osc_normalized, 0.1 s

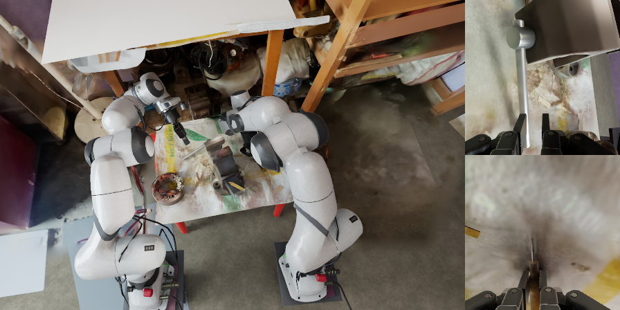R 482 -174 15, -43 -21 -88, 45 -89 -1, 13. L 561 153 82, -68 -43 -59, -65 -1 76, 19. Camera -181 -21 1212, 50 -3 -87, -8 -100 -1

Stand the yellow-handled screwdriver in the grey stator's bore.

[-0.005, 0.005, 0.099, 0.018, 0.004, 0.021, 1.00, -0.098, 0.130, 0.027, 0.000, 0.000, 0.000, 0.56]
